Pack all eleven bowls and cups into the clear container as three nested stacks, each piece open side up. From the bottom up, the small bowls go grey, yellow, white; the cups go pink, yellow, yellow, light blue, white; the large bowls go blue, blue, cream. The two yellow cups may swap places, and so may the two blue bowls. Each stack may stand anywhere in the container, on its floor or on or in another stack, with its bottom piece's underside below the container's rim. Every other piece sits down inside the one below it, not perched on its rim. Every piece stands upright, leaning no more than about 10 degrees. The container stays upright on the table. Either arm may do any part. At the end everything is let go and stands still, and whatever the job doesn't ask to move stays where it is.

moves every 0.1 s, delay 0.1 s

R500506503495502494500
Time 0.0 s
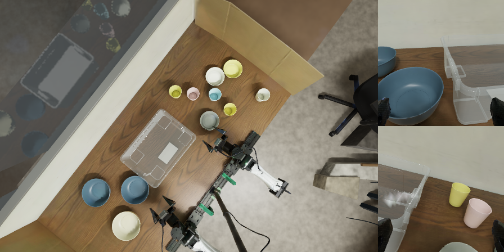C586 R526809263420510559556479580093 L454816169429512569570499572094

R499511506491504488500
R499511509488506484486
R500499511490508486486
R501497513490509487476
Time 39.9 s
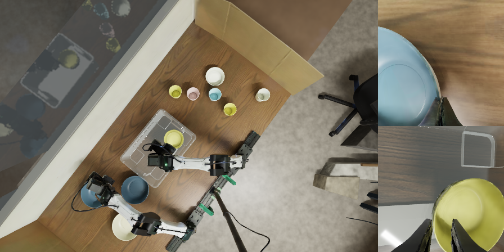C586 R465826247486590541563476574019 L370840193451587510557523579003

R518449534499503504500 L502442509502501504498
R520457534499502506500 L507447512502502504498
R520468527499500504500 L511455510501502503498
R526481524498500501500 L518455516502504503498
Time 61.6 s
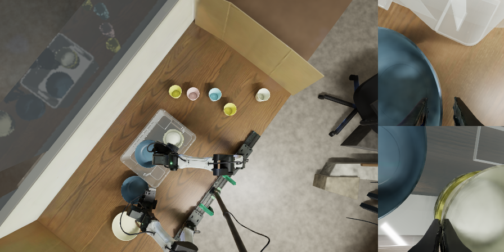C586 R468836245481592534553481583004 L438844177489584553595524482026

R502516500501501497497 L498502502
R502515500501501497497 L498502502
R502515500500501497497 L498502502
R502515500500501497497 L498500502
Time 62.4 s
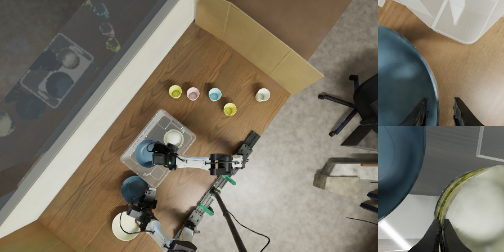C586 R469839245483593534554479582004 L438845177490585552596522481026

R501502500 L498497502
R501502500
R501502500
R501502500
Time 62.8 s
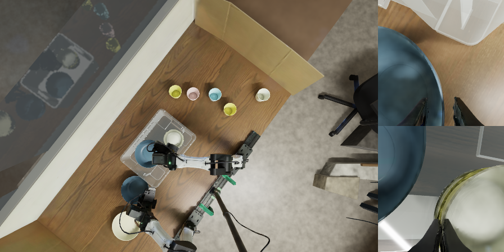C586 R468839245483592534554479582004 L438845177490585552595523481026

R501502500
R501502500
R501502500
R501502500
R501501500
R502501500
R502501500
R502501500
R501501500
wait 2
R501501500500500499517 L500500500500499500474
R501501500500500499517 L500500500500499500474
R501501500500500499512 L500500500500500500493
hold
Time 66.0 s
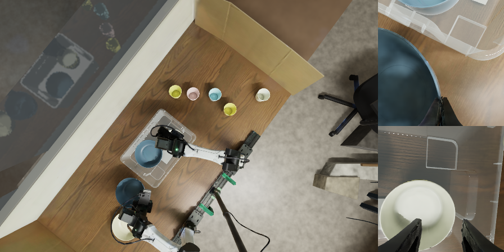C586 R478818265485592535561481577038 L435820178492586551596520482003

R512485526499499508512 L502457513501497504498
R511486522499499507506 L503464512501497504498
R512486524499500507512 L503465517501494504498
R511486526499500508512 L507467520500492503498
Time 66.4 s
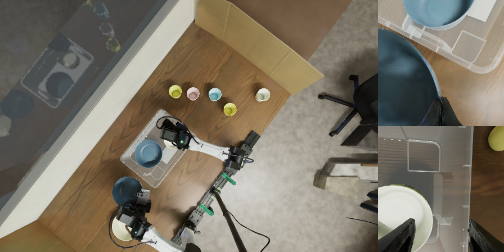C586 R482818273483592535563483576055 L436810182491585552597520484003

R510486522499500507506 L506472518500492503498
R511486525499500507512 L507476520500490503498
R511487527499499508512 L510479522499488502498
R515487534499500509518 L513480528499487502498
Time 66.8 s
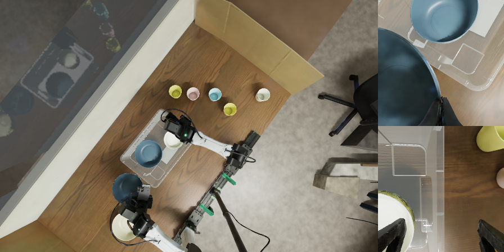C586 R486819282481592534566486574072 L440803191487585551597521489003

R517487536500500509512 L512483529499485502498
R515487535500499509514 L510490529499483502498
R514487534500499509509 L507495530499483502498
R514487534500499509505 L503500532499482502498
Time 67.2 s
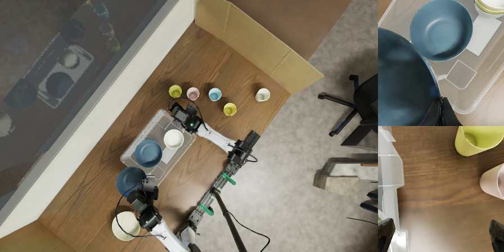C586 R492820296478591535570490571092 L447799202482585550598521498003

R514489534500499508500 L501502532499482502498
R514492534500499508500 L501501533499482503498
R513495535499499508500 L501500533499482503498
R512500536499499507500 L500499534500482504498
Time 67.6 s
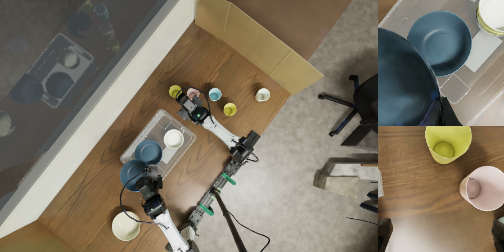C586 R499819307475590536573493568093 L451801213478586546598520510003

R510504536499499507500 L499499534500483504498
R502499526500498507500 L496498522500486504498
R500497523501498507500 L496498519500487504498
R498496523502498507500 L496497518500488505498
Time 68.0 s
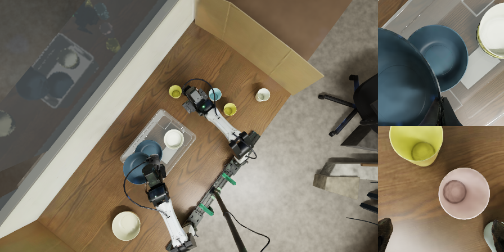C586 R504824316474590534575497566093 L452802223472586543595520522003

R500498525502498507500 L499498520500489505498
R500496520501498506500 L499500513499491504498
R497496515502498506500 L497500509499492504498
R494497512502498506500 L496498509499492504498
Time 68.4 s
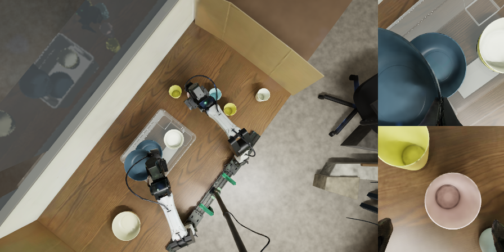C586 R506826320473590534576498565093 L453803228470586541594520527003

R495499510502498505500 L497497510500493504498
R498503508500498504500 L499498510500494504498
R499505507500498503500 L499499508499495504498
R500507506500498503500 L498499508499495505498
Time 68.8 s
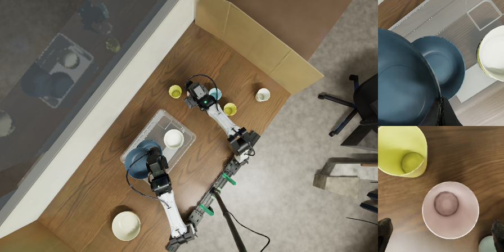C586 R505827323471589536576499565093 L454803231468586540593520531003

R500508505500498503500 L498499508499495505498
R501508504499498503500 L498499507499495505498
R500505503499498503500 L497498504499496504498
R500502502499498503500 L497497502499497504498
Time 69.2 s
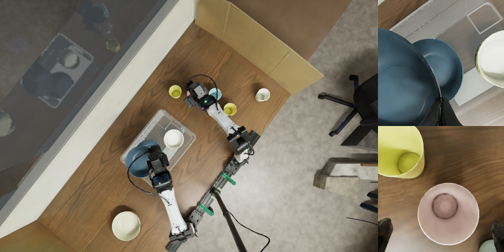C586 R506830323470589536576499565093 L454804233467586539592520533003

R499500502500498503500 L496497501499497505498
R499499503 L496497501499498505498
R499498503 L496498500499498505498
R499498503 L497498501499498504498
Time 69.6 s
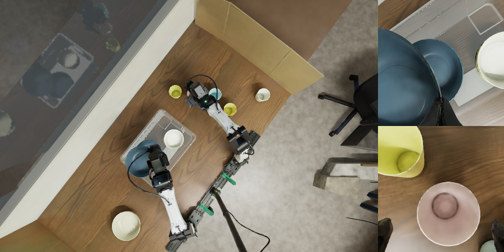C586 R506830323470588535575499566093 L454803233466586538592521534003

R499498502 L497498501499498504498
L498499500
hold
hold
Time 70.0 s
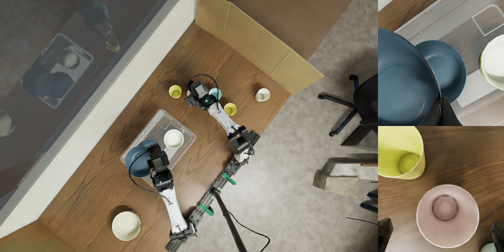C586 R505830324468588535574501567093 L453803233463585537590524535003

hold
hold
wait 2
R501503502 L504506508
R502506503 L508511515
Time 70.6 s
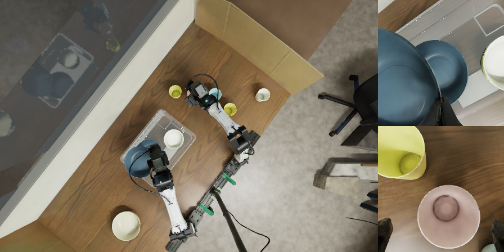C586 R505829324467588535574501567093 L453803233462585537590525536003

R503510503 L509521519
R503514503 L507526519
R503517501 L504531511
R503519500 L503540501
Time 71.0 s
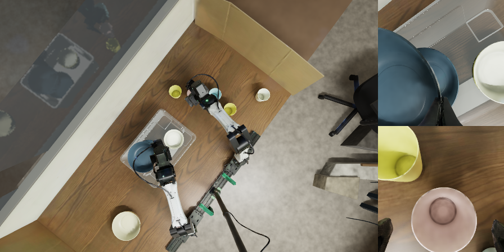C586 R506832326467587536575501566093 L456808241462583540590524536003

R502518499 L502548496496499499498
R501517499 L502549495496500499498
R500515498 L501548495496500499498
R500513498 L502547494496500499498
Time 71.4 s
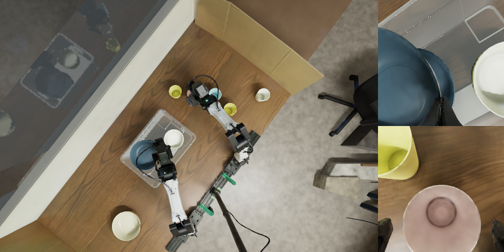C586 R506837326467587536575501567093 L457820241462583540590524536003

R500510498 L502537494496500499498
R500508499 L502532493496500499498
R500507499 L501528494497500499498
R500507499 L501528494497500499498
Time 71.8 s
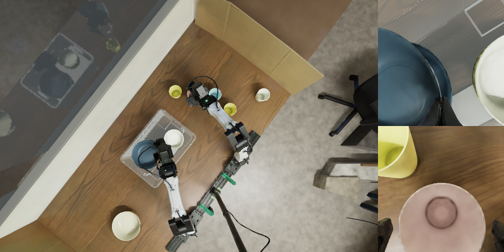C586 R506839326467587536575501567093 L457828242462583540590524536003

R500506498 L501527493496500499498
R500506499 L501525494496500499498
R500506499 L501522495497500499498
R500507500 L501521495497500499498
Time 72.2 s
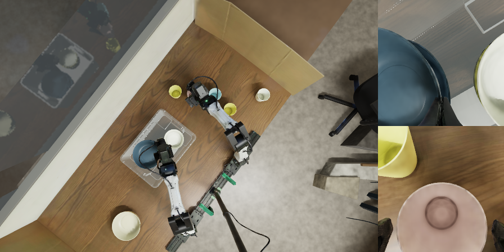C586 R506840326467587536575501567093 L457832242462584540590524536003

R500507499 L501519494497500499498
R499505500 L501516495497500499498
R499504501 L501514497497500499498
R497503503 L500513499
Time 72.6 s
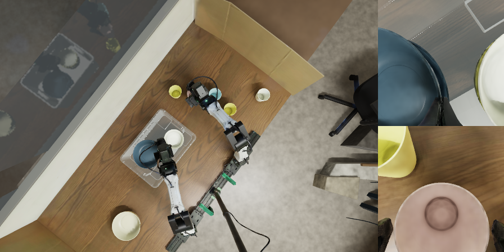C586 R506841326467588535575501567093 L457834242462584539590524536003

R496501505 L500511501
R496499505 L499507502
R496495505 L499503502
R495492506 L499500502
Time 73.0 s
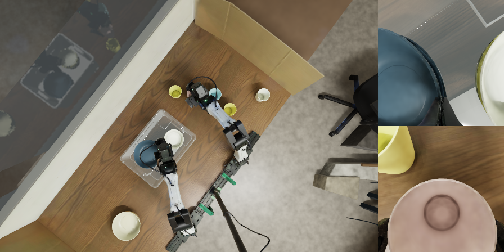C586 R507843326468589534575501567093 L457837241463585537590524535003

R495492506 L499499502
R495492506 L499499502
R496493505 L499499502
R498496502 L499500502
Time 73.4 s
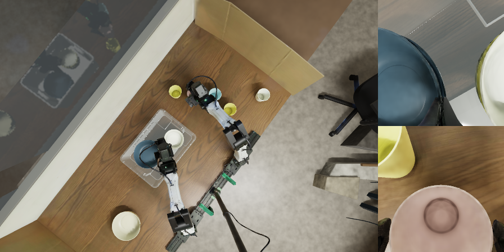C586 R506841327468588535575501567093 L457837242463585537590524535003

hold
hold
hold
hold
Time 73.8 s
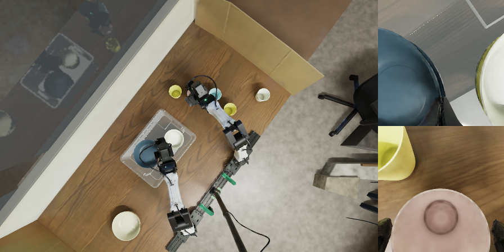C586 R506841327467588535575501567093 L457837242463585537590524535003

hold
R499500500499501500474 L500500500500500500518
R499500500500500500474 L500500500500500500518
R499500500500500500487 L500500500500500500513
R500500500500500500491
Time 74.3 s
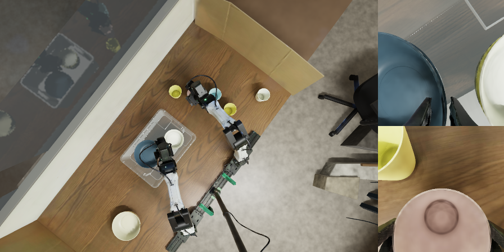C586 R505841327468588535575501567077 L457837242463585538590524535020

R500500500500501500491
R500500500500500500491
L498487505
L497474511
L496475513
R498495503 L495470506503499501500
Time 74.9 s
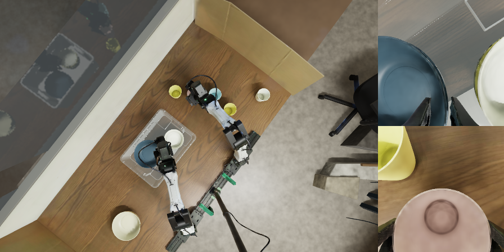C586 R505841327468588535575501567077 L456830245463585538590524535020

R495489507 L496470494500498500500
R493483510 L494462491500497500500
R493470508 L487454483503493501500
R495461504 L481450472505490501500
